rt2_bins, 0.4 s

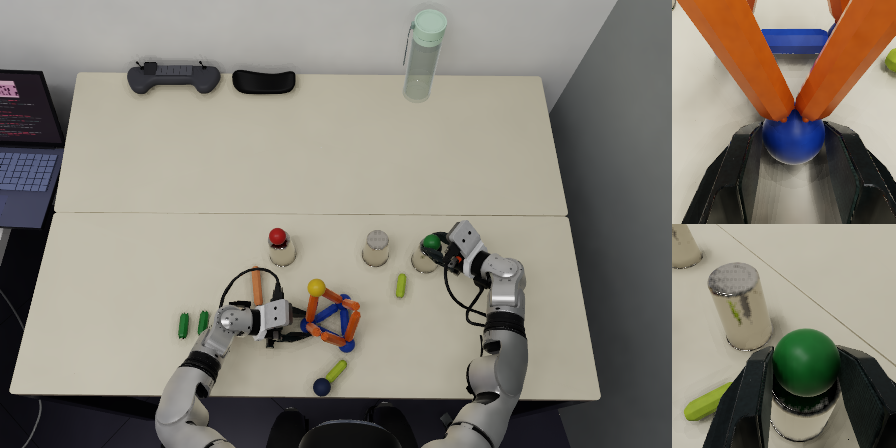R 415 -191 98, 59 68 -44, 75 -66 -1, 33. L 282 61 20, 3 -88 -48, -100 -3 -1, 34. Camera 39 2 1020, 42 -1 -91, -4 -100 -1

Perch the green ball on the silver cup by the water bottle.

0 128 128 128 127 128 127 99 128 128 128 128 128 128 255
